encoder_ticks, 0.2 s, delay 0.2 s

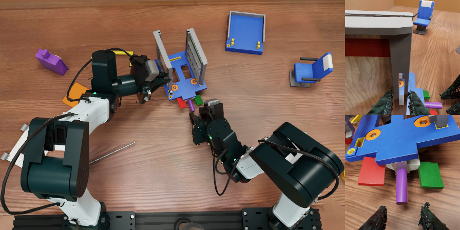R joints 39 106 20 57 10 23, 314 -39 32, 78 39 -50, 29 -92 -26, 28. L joints -6 105 51 21 61 30, 388 55 148, 30 -92 -26, -95 -31 1, 12. Camera 18 46 899, 33 -1 -95, -3 -100 0
2495,3257,2274,2692,2166,2311,28,1976,3248,2623,2287,2745,2384,12

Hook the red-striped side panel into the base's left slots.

2478,3304,2326,2702,2147,2296,27,1976,3259,2618,2307,2744,2384,0
